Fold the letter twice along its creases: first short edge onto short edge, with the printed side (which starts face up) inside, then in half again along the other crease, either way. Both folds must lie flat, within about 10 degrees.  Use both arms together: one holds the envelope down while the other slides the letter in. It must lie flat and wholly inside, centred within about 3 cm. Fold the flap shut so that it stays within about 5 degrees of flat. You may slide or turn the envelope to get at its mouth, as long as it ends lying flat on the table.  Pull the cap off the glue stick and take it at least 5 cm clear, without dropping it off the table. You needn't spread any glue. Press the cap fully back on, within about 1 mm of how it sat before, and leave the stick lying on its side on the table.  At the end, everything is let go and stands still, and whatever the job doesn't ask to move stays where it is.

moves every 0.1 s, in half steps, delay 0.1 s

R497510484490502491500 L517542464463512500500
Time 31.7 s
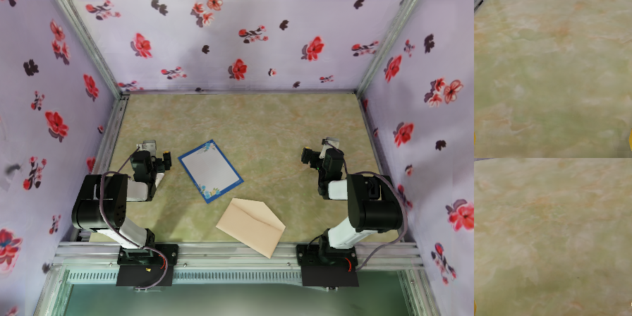C560 R580718388510544589599505486094 L412721386483547587599510514093

R494518470480504483500 L533584429428524500500
R453510455476492469489 L560554436415544506492
R415494449478478459489 L579506462418560507492
R390486445479464450484 L594468480419574508489
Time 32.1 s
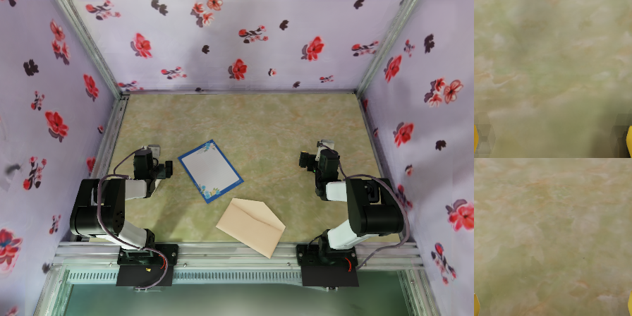C560 R572720383509551585600494493084 L417728380491572569599515497086

R388492441478460444490 L598464476413580509493
R392500441476456438484 L592480456401582512489
R394496445477454436488 L587502439388584513492
R396484455482452436482 L586508435386584514489
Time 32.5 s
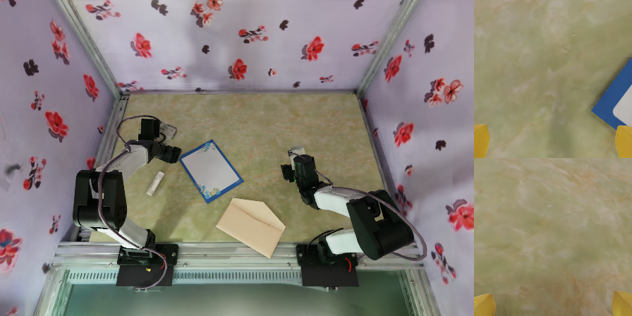C560 R552721374500558581594472520067 L429717388506588547591515462074

R393478458483450435488 L584498442391582514493
R395482458483448435482 L596504490418574511490
R398492454480448432488 L605514532442566507494
R401504451478448429483 L576530511456548504500
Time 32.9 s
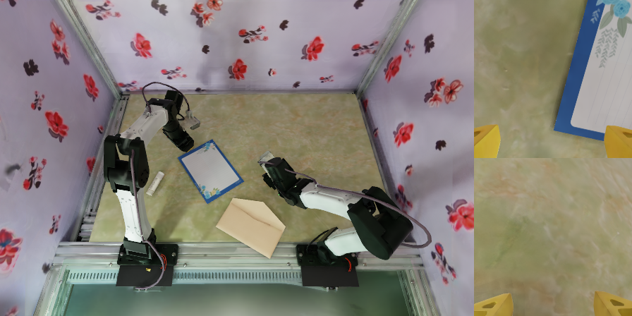C560 R530717368492565575572451550045 L445717397508599510569502427061

R402506448478448429488 L546540480461530501500
R400506449479450431483 L511528445464516502500
R403504450479452431489 L504510453474510500500
R396506451483454435485 L503502462480506500500
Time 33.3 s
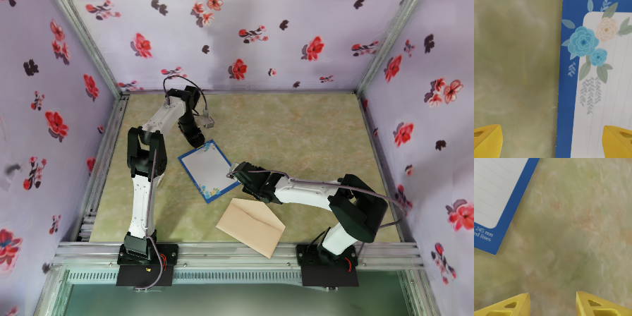C560 R506718359492576564532441574021 L453723401506600498556495418059

R395508451485456439490 L504500468484504498500
R382512457493462453491 L503500471484502498500
R370514464499468466495 L501500471484502498500
R408522472501480476500 L502500473486502497500
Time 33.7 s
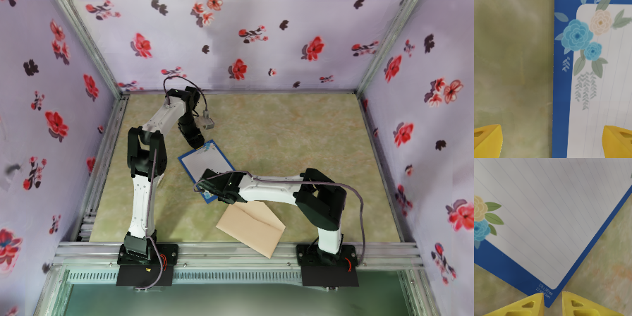C560 R482720353493581559503441581005 L453722399506600495556493417059

R448528479500490480500 L502502480488502498500
R493520490501498482500 L500506485491500499500
R508510499503500486500 L501504491
R509500501504502490500 L498502496
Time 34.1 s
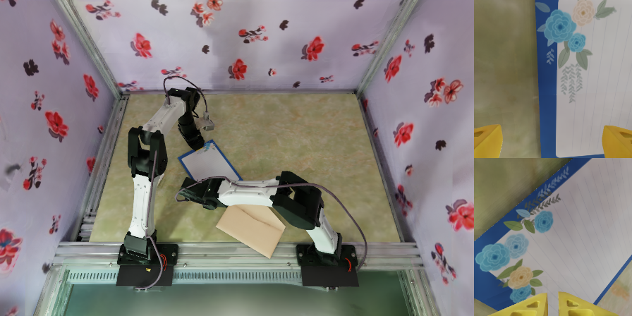C560 R474724350494582557496442582004 L453723397507599490555488417059

R507496501503502492500
R507496501503500492500
R507496501503500492500
R504498500503500492500
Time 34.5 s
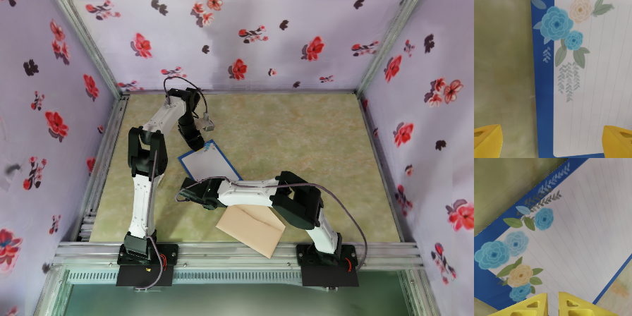C560 R475724350494581558496442581004 L453723397507599490555488417059

R502500499502500495500
hold
R504504498
hold
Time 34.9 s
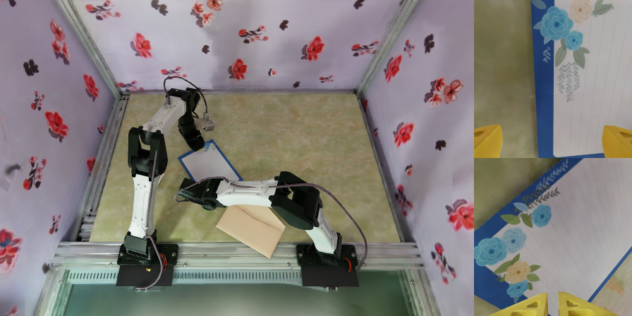C560 R475723350496581559494441581004 L453723397507599490555488417059

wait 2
R499518498501500502500 L508518503504500500500
R497534497502502506500 L516538506506500499500
R503546497501502502500 L514548503
R506554493 L514546503504500500500
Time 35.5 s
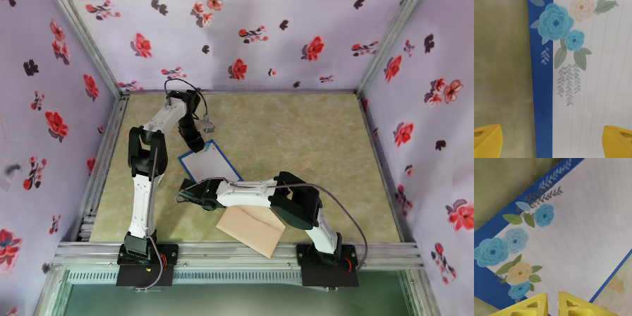C560 R475725350497581559494441580004 L453726396507599489555487417059

R503544497 L511536506506500499500
R499534498501502506500 L510528509506500499500
R499526498501502506500 L506528504
R502526495500502504500 L504526500502498499500
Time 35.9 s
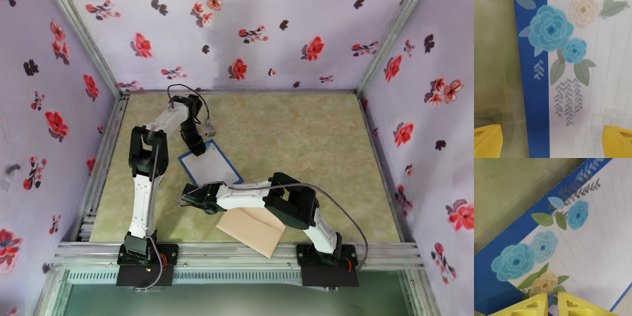C560 R476731349498581559493441581004 L454731395507599489554487417059

R504522494 L504520500
R505520496 L505514502
R505518496 L503512503
R504518494 L505512502
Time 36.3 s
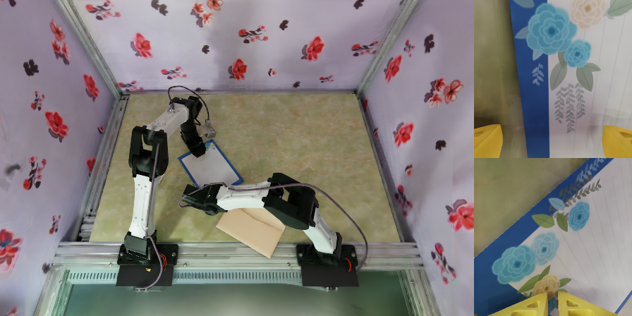C560 R476732349497580559493441580004 L454732395507599489554487417059

R504518494 L505510502
R504518494 L505510502
R504518494 L505510502
R504518494 L503510503
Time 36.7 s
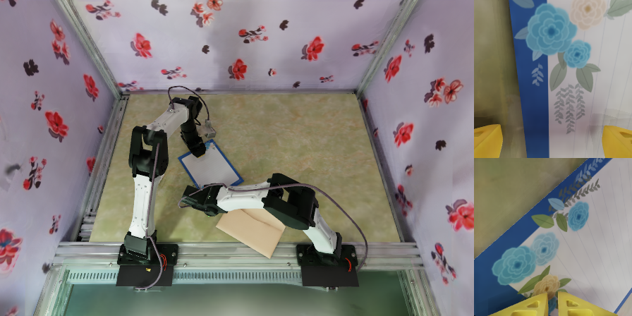C560 R476732350497579561493439579004 L454732395507599489555487417059

R505516496494500501500 L503510501
R506516493493500499500 L503510501
R506516493491500499500 L502510499
R506516493491500499500 L502510499
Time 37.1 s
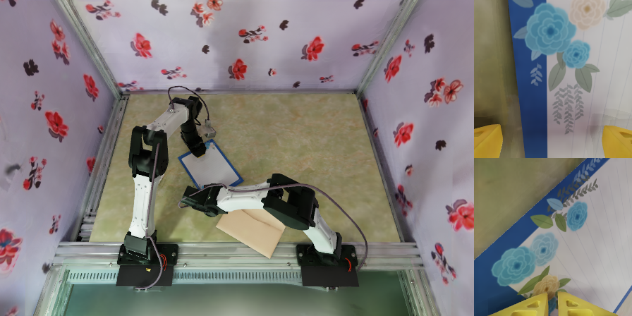C560 R476732350497578562494438578004 L454732395507599490555488418059

R506516493491500499500 L502510499
R506516493491500499500 L502510499
R506516493491500499500 L502510499
R506516493491500499500 L509508492
R505516491491500499500 L517508484
R505516491491498499500 L523508477
R505516491491498499500 L527508471
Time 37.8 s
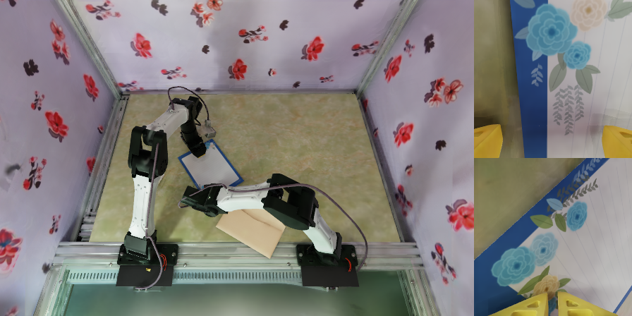C560 R476732350497578562495438578004 L454732395507599492556489418059

R505516491493498499500 L531508465
R504516490493498499500 L531506461495504498500
R504516490491498499500 L524504464492504497500
R505516491491498499500 L519502468490502498500
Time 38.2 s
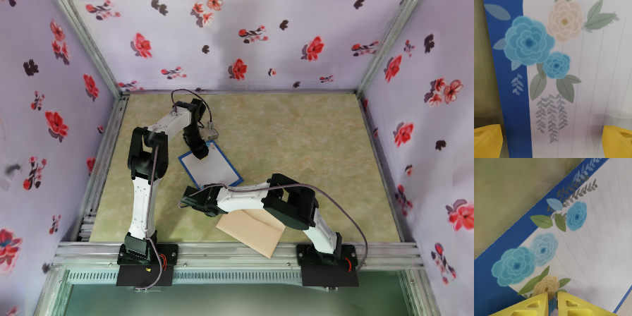C560 R476732350497578562495438578004 L457732394505600495556493417059

R505516491491498499500 L515500470490502496500
R505516491491498499500 L515498470488502497500
R505516491490498498500 L514494472488504497500
R505516491490498498500 L514492472488504497500
R504516490491498499500 L514488472488504497500
R504516490491498499500 L512486473488504497500
R504516490490498498500 L512482473488504497500
R504516490490498498500 L512478473488504497500
R505516491490498498500 L515470470485504495500
R505516491491498499500 L516460467482504493500
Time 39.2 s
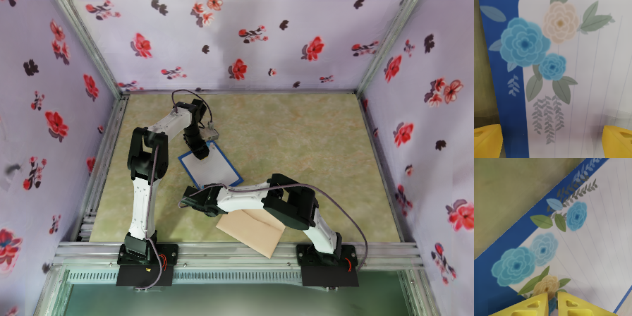C560 R476732350497578562495438578004 L457732393505600495556493417059

R504516490490498498500 L520446461477504488500
R504516490490498498500 L522438456474504485500
R504516490490498498500 L523428447468502477500
R504516490490498498500 L524418438463502470500
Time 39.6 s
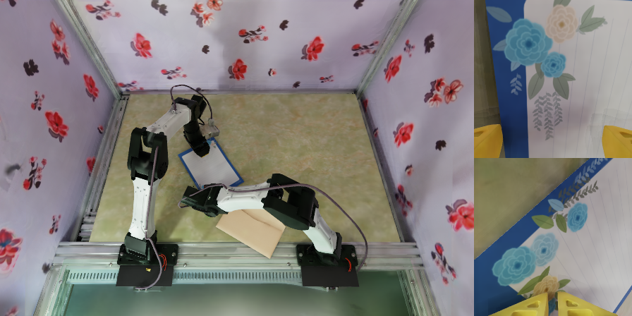C560 R476732350497578562495438578004 L459726394510599493556489418059

R504516490490498498500 L528408423462500462495
R505516491490498498500 L535398409462500457495
R505516491490498498500 L555396379470500461490
R505516491490498498500 L576382346476500464492
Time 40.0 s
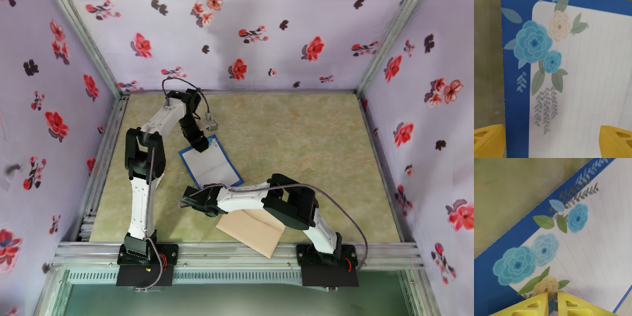C560 R476732350497578562495438578004 L461718391525596488555476420052

R517504480491502495500 L599406349493498473492
R531490470490506491500 L609432399517492480500
R529474425488506498500 L603478426526490485506
R526460378486504504500 L597514437528488488508
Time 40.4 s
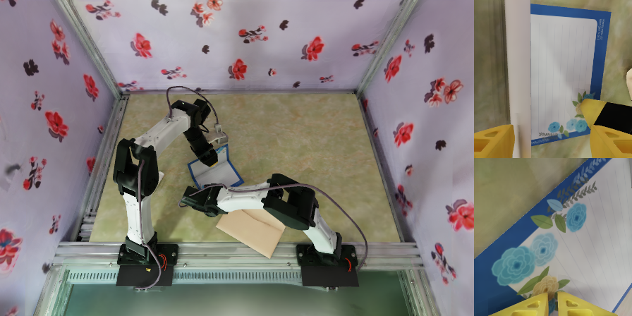C560 R477732349497578562498438578004 L477710366532593483550468420047

R517442345482506523500 L576544433521492493519
R501422345478510546500 L560560431517496499515
R498406383474522567500 L532556467518496501500
R494394415471530584500 L513548499518494501494
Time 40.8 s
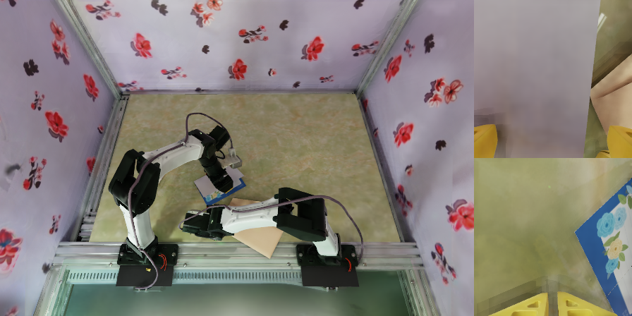C560 R479728323488584553504447585004 L486725347529594481550468419066

R505400450465530587500 L501530532519492498484
R512410473461528586500 L496522547519492498486
R514426507459528578500 L490518537513494501494
R511436537461528571500 L482522523508496503500
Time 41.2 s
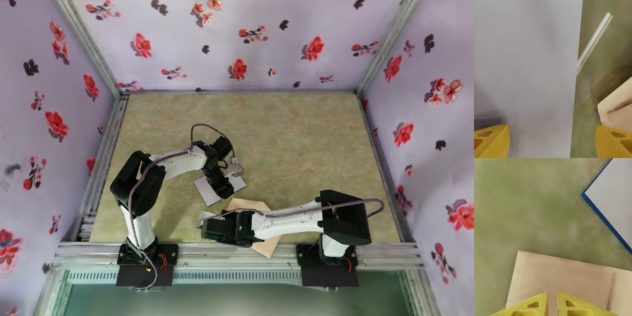C560 R487720317466585541532469590004 L486730349530594486551471419050

R502446560463532561500 L477516508501498506500
R498452562465528556500 L476510499498498510500
R488454559465526552500 L489488520505486502500
R486454558466526547500 L503466542513476495500
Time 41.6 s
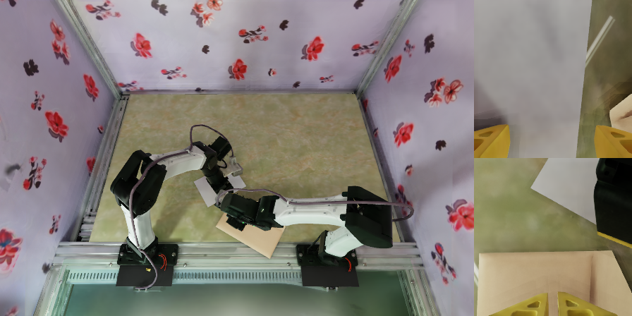C560 R493720328458584533554494584004 L486730349531594486552471419050

R481454562469526544500 L475460539508434494500
R482456564470528543500 L443452531505398496500
R480464576470532541500 L418456517496370502500
R478470586470534537500 L417458514492356506500
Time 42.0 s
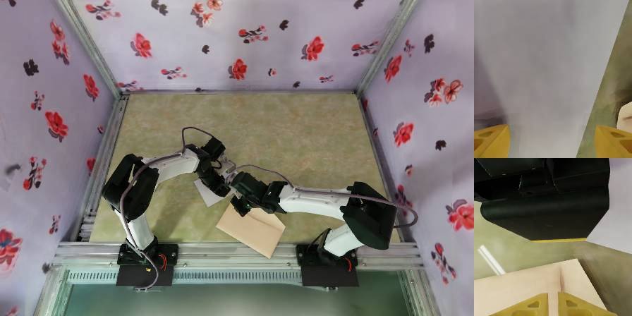C560 R496720338452584527569516571004 L478728348533594495578470446050

R472474599472536536500 L424470515488350514500
R464468609477538538500 L420480512483348522500
R462478616484536533500 L435484521484358524500
R467490616488534529500 L444486526487370525500
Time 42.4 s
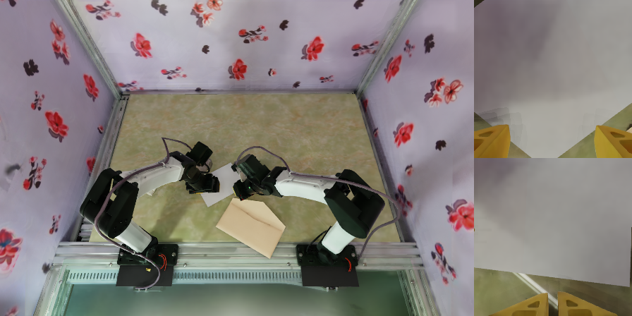C560 R497725352452584523581533549004 L469727348525597505596474511050

R467494597494522522500 L456494519488402523500
R466492579501512517500 L469502515492430521500
R464474554506504515500 L478498516496458517500
R465460541511500515500 L483492516501476513500
